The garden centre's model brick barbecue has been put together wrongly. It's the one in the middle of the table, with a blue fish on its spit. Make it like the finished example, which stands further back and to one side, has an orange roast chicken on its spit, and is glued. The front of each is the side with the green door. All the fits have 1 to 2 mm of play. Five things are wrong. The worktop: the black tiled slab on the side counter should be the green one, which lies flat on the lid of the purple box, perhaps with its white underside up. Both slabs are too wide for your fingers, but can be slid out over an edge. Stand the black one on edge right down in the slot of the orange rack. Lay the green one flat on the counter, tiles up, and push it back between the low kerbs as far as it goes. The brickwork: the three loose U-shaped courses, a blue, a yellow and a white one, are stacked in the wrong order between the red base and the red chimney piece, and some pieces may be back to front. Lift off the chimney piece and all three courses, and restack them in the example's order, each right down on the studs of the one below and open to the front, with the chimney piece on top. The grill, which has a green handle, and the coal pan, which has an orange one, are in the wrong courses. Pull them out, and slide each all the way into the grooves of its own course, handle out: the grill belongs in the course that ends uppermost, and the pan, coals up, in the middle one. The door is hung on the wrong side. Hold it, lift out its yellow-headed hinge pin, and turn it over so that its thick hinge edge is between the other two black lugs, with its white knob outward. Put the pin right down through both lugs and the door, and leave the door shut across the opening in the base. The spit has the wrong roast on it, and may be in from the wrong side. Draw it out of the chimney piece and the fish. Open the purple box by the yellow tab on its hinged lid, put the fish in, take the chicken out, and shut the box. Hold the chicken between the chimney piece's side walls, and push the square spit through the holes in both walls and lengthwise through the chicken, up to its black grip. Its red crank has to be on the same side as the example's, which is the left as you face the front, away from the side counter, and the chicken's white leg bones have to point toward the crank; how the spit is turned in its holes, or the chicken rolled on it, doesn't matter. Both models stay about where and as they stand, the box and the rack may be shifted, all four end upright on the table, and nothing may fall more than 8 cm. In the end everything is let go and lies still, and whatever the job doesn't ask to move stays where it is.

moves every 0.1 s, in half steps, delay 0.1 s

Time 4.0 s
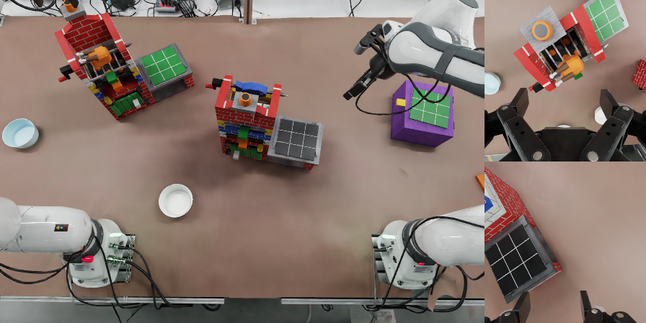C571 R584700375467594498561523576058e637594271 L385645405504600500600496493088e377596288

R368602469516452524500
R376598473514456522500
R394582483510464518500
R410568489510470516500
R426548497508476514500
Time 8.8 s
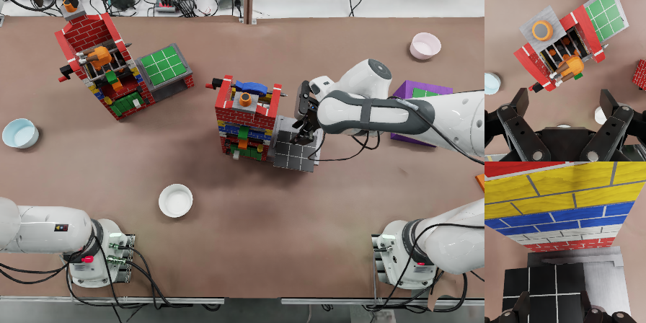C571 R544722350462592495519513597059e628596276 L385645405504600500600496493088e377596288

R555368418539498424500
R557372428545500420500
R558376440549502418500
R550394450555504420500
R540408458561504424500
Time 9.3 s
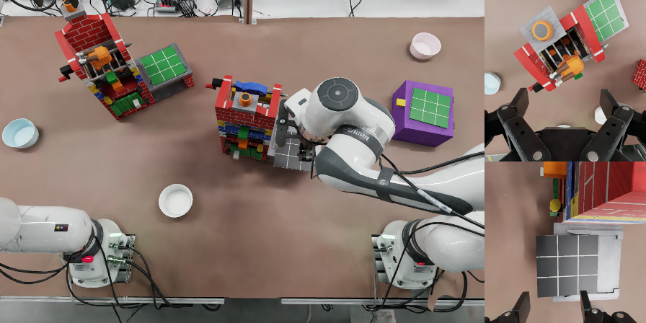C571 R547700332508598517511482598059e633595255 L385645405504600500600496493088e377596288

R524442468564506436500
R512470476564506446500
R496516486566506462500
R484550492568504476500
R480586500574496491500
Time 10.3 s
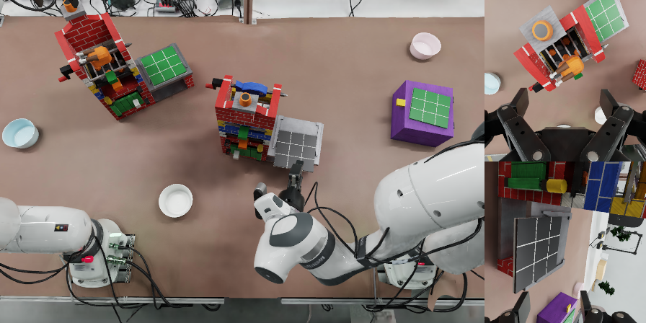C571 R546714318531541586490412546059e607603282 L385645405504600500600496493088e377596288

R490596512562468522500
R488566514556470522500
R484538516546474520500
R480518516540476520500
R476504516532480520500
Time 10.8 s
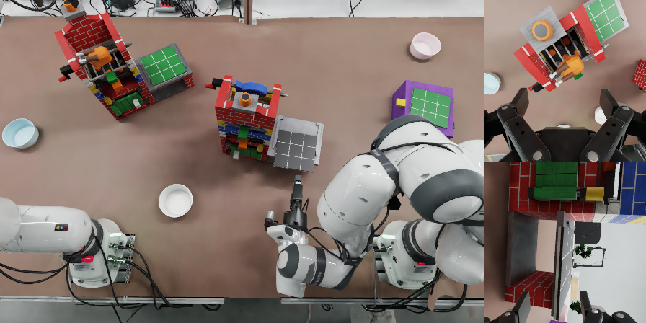C571 R548736317514514598491402516059e582624292 L385645405504600500600496493088e377596288

R474496514528482518500
R474490514522484516500
R476488512520486516500
R478484512518488514500
R478482512516488514500
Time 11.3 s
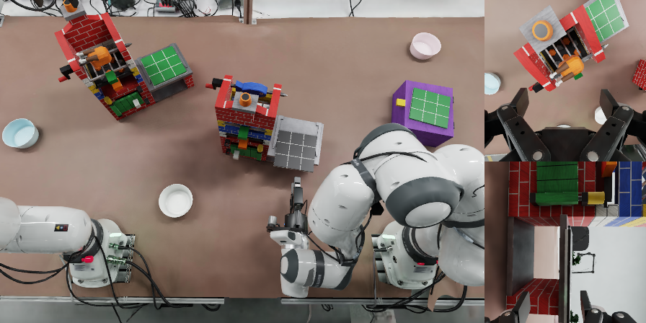C571 R548739317509506599494400506059e576630291 L385645405504600500600496493088e377596288

R478480512514488512500
R478480512512488512500
R478480512512490512500
R478480512512490512500
R484484508510492510500
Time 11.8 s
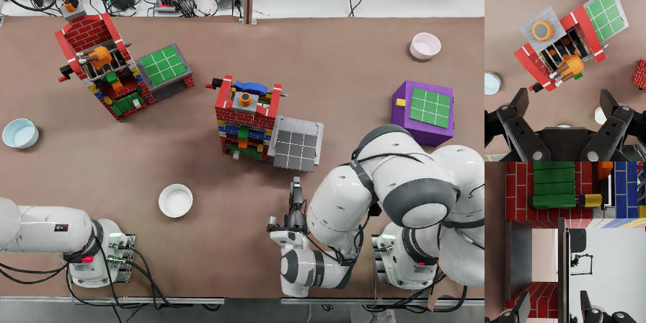C571 R547738318507504600496400504059e576631290 L385645405504600500600496493088e377596288

R490488504506494506500
R496494500504496502500
hold
hold
hold
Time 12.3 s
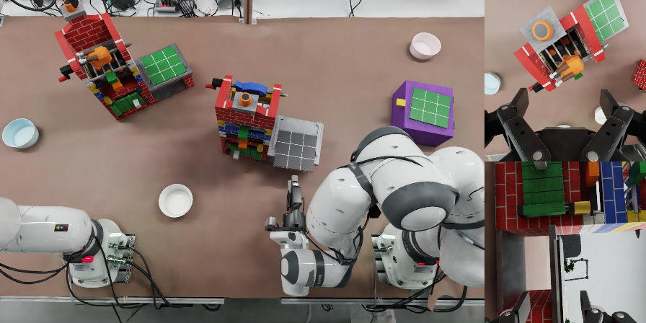C571 R545737318504500600499400500059e575631290 L385645405504600500600496493088e377596288

hold
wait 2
R506498522500496500476
R508496538500494500476
R512494544498494500476
R512494546496498500492
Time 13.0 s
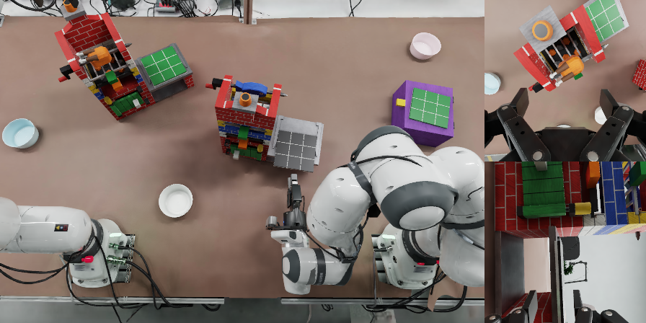C571 R545737320501498600499400498039e575632290 L385645405504600500600496493088e377596288

R508492544
R504490540
R500488532
R500486528
R498484526
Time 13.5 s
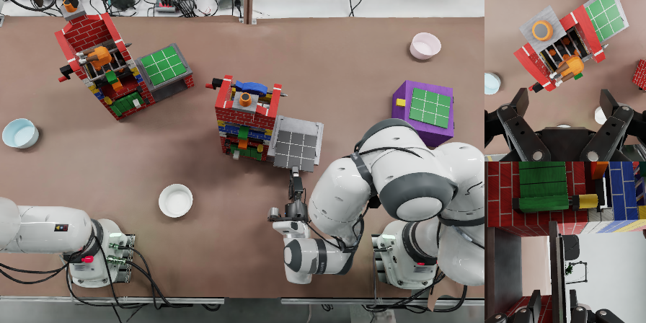C571 R546738327502498600499400498034e577632294 L385645405504600500600496493088e377596288

R498484526
R500484522
R500484522
R500484520
R498486518
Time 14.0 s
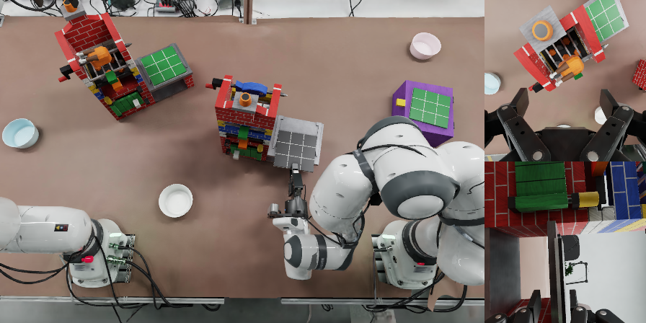C571 R546738330501498600500400498034e578631295 L385645405504600500600496493088e377596288

R498486514
R498486512
R498486510
R498484510
R498484510
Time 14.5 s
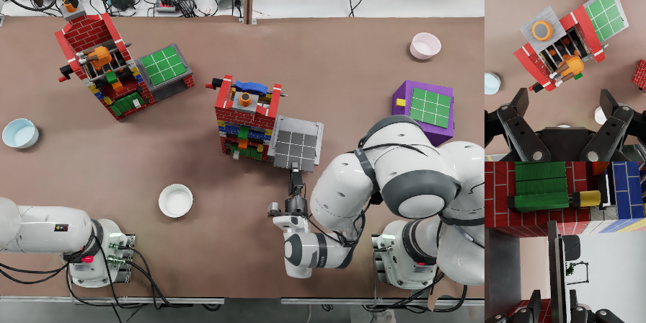C571 R546738331501499600500400499034e578630295 L385645405504600500600496493088e377596288

R498484508
R498488504
R500496500
hold
R500506496
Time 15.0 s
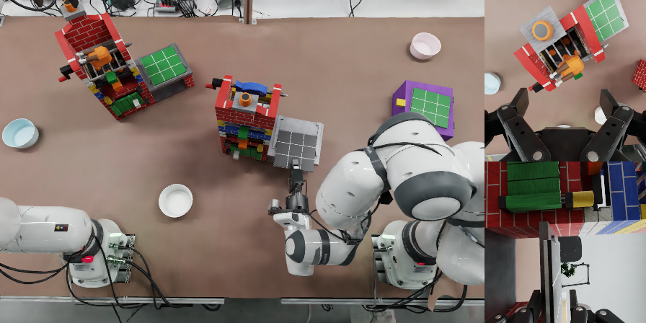C571 R546735332501500600499400500034e581626294 L385645405504600500600496493088e377596288

R500506496
R498506496
R498506496
R498506496
R498506496
R498506496
R498506496
R498506496500500500466
R498506496500500500466
R498504498502500502466
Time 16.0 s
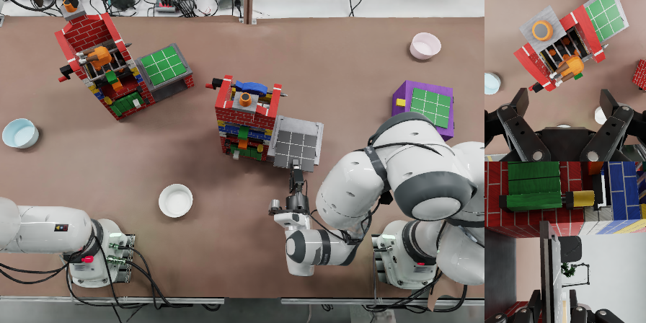C571 R547736332500501600499400501018e581626294 L385645405504600500600496493088e377596288

R498504498502500502482
R498502500502500502492
R498502500502500502492
R498500500502500502492
hold
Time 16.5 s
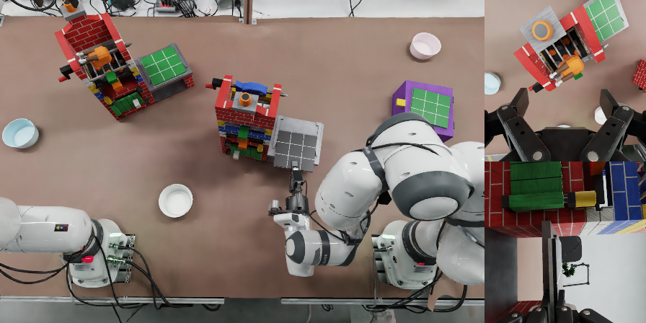C571 R546736332501500600499400500009e580627294 L385645405504600500600496493088e377596288

hold
hold
hold
R500476496
R500454490
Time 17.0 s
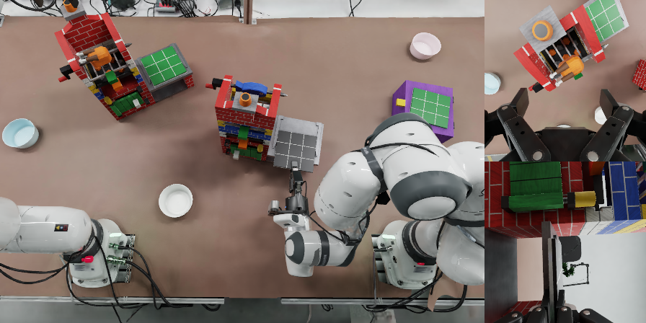C571 R546736332501500600499400500009e580627294 L385645405504600500600496493088e377596288

R508436486500502502492
R516416486500506504492
R542414494500516510492
R568418504500524514492
R612424513498540524492
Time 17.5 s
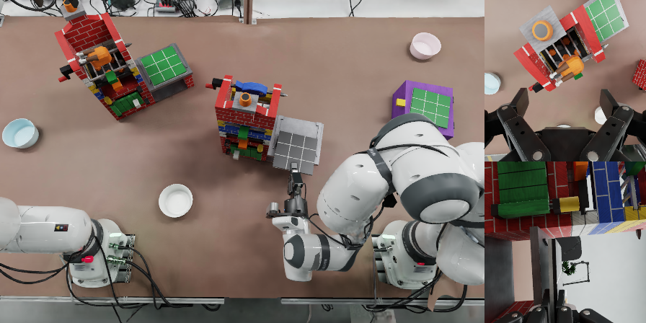C571 R546730328505500600505400500009e584622292 L385645405504600500600496493088e377596288

R646432519498552534492
R676430523496566544492
R692428525496572552492
R700424527498578556492
R702420527502578558492
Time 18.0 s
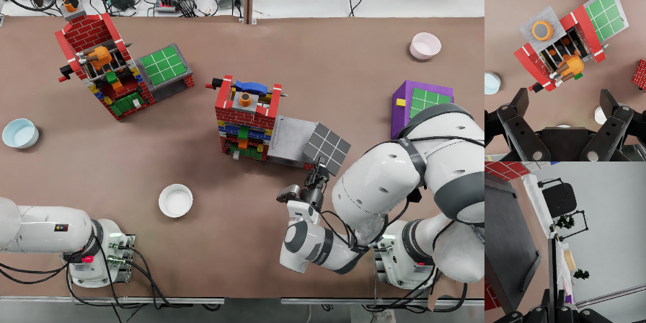C571 R570723331539507592527404495009e593614290 L385645405504600500600496493088e377596288

R704416529506580558492
R704416527508580556492
R702416527512582556492
R702420529516582556492
R696424531518584554492
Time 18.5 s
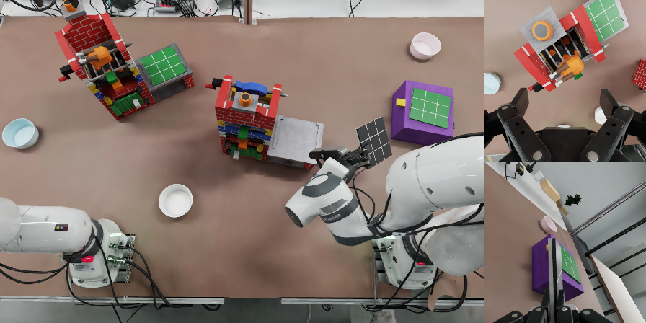C571 R604712337576523561549418470009e617598277 L385645405504600500600496493088e377596288

R692428531518586550492
R684438525520586550492
R678450517522586552492
R674464499526586556492
R668472485530584558492
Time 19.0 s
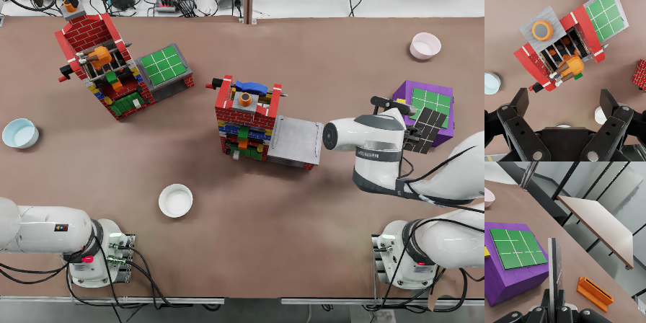C571 R639700346589541518541439432009e632595259 L385645405504600500600496493088e377596288

R662482471538584560492
R658488459544582560492
R654500445550580560492
R650508435554580560492
R645516425558580560492
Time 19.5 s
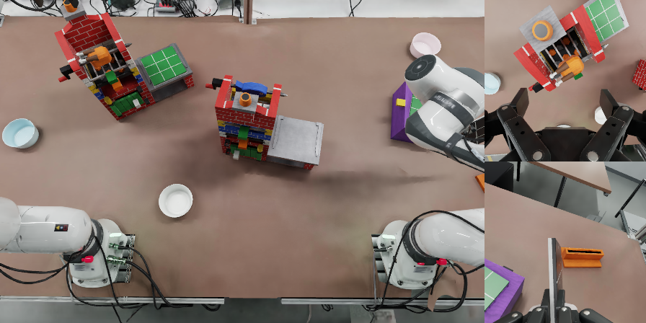C571 R673698343572567484510467406009e638596247 L385645405504600500600496493088e377596288

R639520421562580556492
R637524421562582550492
R633526425558586546492
R630528429552590538492
R632528437546594532492
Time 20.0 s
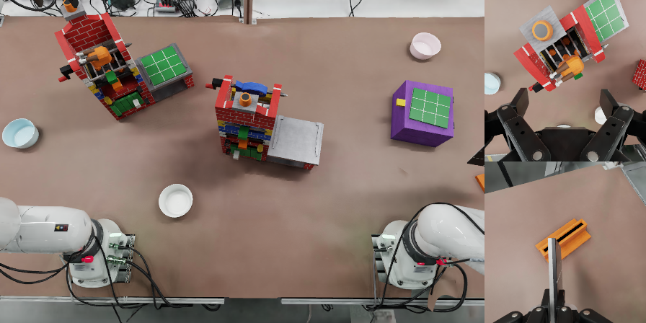C571 R705703327537591479462494408009e638600236 L385645405504600500600496493088e377596288

R628524449538594524492
R630526459528590520492
R616526471518580516492
R606524481510570512492
R586520491506556508492
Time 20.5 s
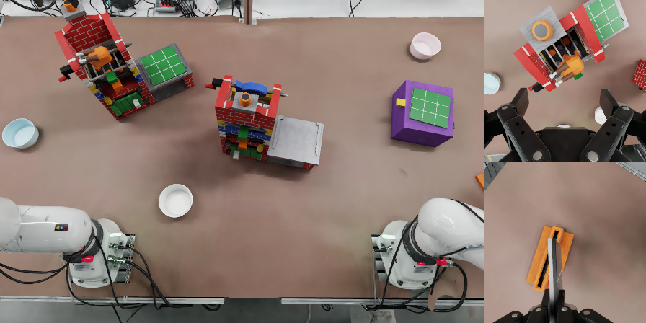C571 R727709312512598483418500443009e641598242 L385645405504600500600496493088e377596288

R572516497504546504492
R558518502504536502492
R546522502506528502492
R534530506508520502492
R526536508510514502492
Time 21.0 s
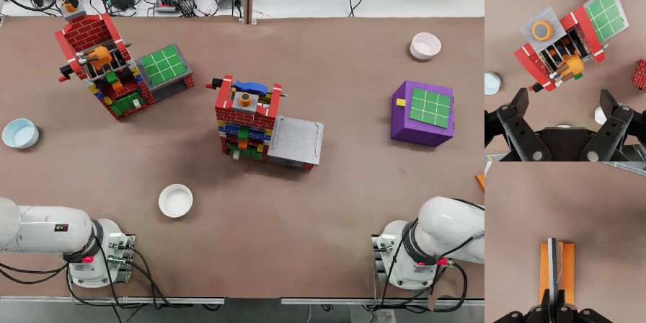C571 R737714309505598479406497465009e648595257 L385645405504600500600496493088e377596288

R518532512510510500492
R514528512510506500492
R510520514510504500492
R506514514510504500492
R504508514510504500492
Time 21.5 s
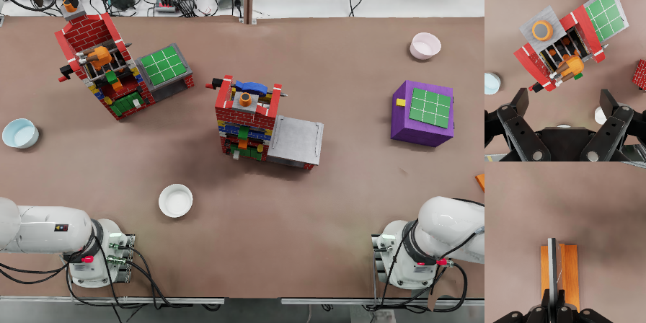C571 R740721308504598478405497469009e651595263 L385645405504600500600496493088e377596288

R504502514512504500492
R502500514512504500492
R502498514512502500492
R502498514512502500492
R502498514512502500492
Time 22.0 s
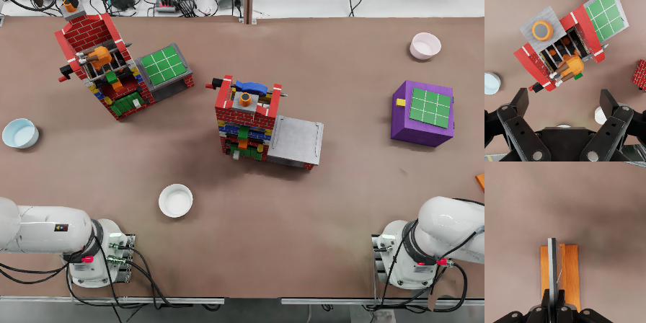C571 R740722308504598478405497469009e652595264 L385645405504600500600496493088e377596288

R500498510510502500492
R500498506506500502492
R498498502
R498496502
R498496502
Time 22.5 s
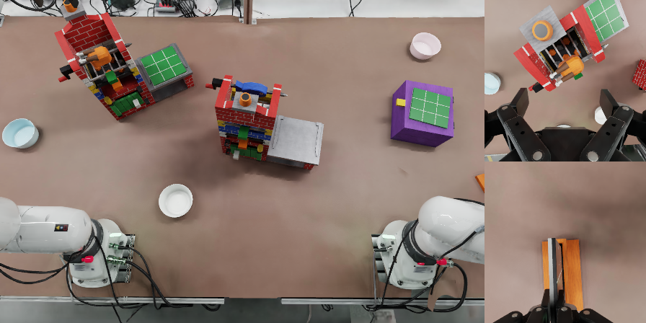C571 R740722310503598482404498471009e652595264 L385645405504600500600496493088e377596288

R498496502
R498496502
R498496502
R498496502
R498496502
R498496502
R498502502498500498492
R496508502494500498492
R496512502494500498492
R496514502494500498492
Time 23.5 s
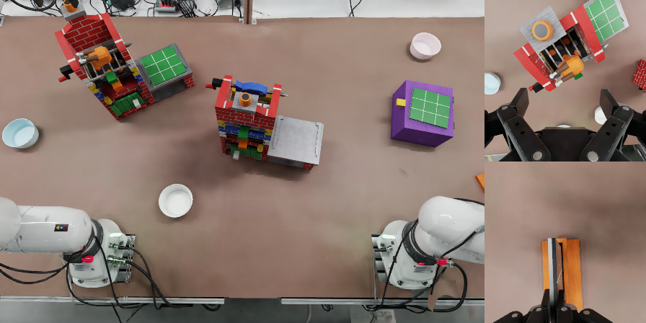C571 R740722310503598482405498470009e652595264 L385645405504600500600496493088e377596288

R498516500494500498492
R500516498494502498492
R502520498494502498492
R502526498494502498492
R504532500494502498492
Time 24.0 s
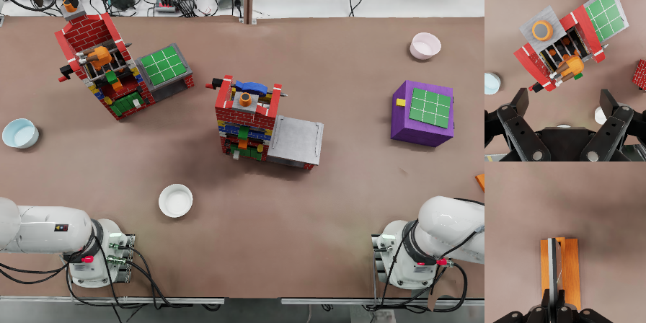C571 R739722310503598482405497469009e652595264 L385645405504600500600496493088e377596288

R504538498494502498492
R506544498494502498492
R506548498494502498492
R506546498494502498492
R504540496494504500492
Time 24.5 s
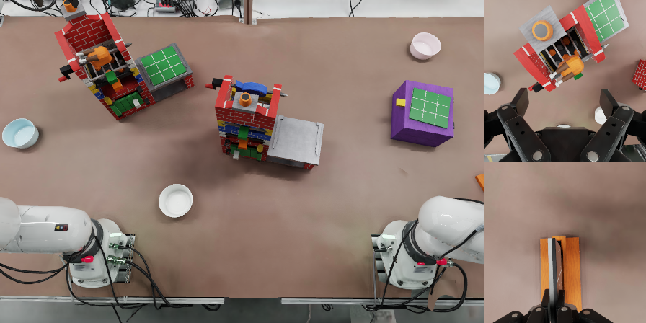C571 R739726311504598482405498469009e653595266 L385645405504600500600496493088e377596288

R504538496494504500492
R506536496494504498492
R506536496
R506532496
R506530496
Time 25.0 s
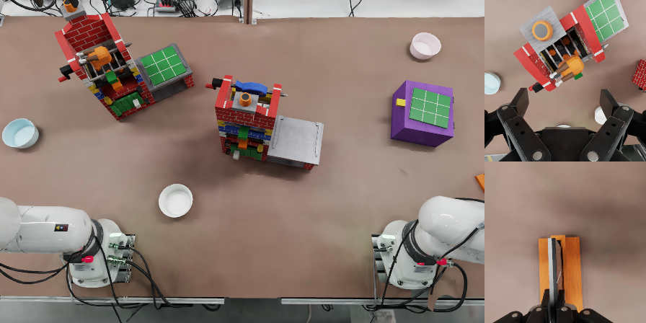C571 R739730311504598481405498469009e654595270 L385645405504600500600496493088e377596288

R506530496
R506526496
R504522496
R504520496
R504518496
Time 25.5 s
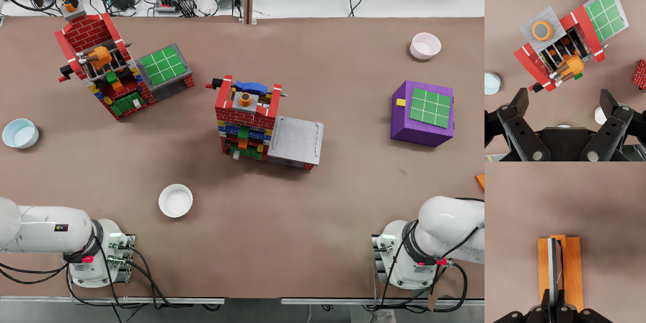C571 R739732311504598481405498469009e655595272 L385645405504600500600496493088e377596288

R504518496
R504518496
R504516496
R504512498
R504506500
hold
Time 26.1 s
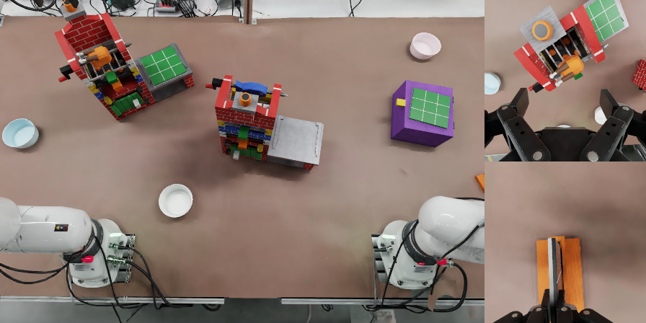C571 R739734310504598479405498470009e656596273 L385645405504600500600496493088e377596288

R502496502
R502496502
R502496502
R502496502
R502496502
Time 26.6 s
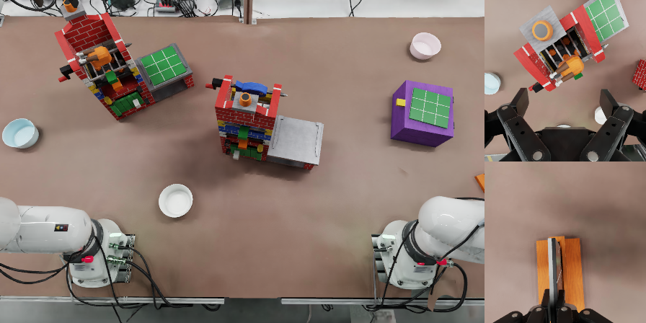C571 R739734310504598479405498470009e656596274 L385645405504600500600496493088e377596288

R502496500
R502496498
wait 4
R500498498500500502540
R500498498500500502540
R500498498500498502540
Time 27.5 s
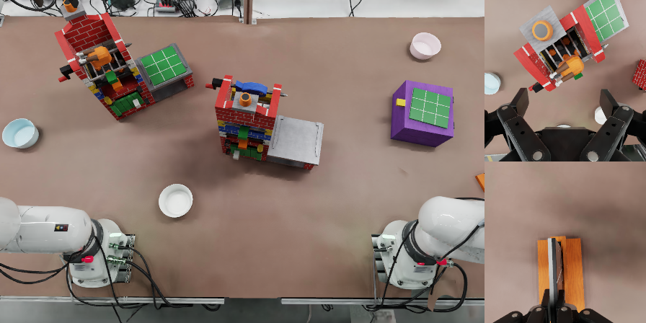C571 R740734310505598480404498471014e656596274 L385645405504600500600496493088e377596288

R496500498500498502538
R494502498500498502525
R494504500500498502512
R494502500
R496502500
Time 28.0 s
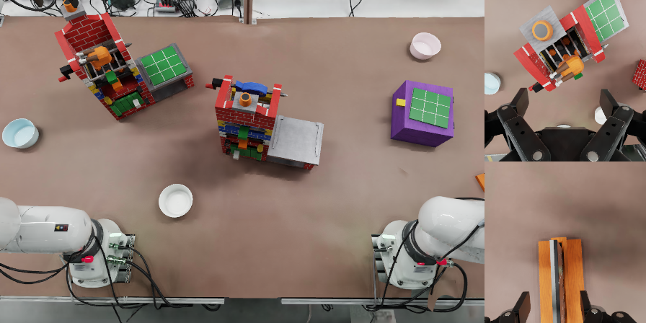C571 R740734310504598479404498471058e656596274 L385645405504600500600496493088e377596288

R496502500
R496502500
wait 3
R496478506
R496456510
R496432518
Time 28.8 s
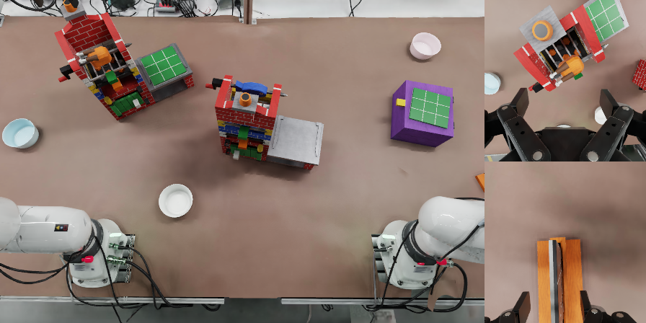C571 R740734310504598479405497470058e656596273 L385645405504600500600496493088e377596288

R496410524
R496412528504498498500
R494424528
R488450538502494498500
R484470550502488500500
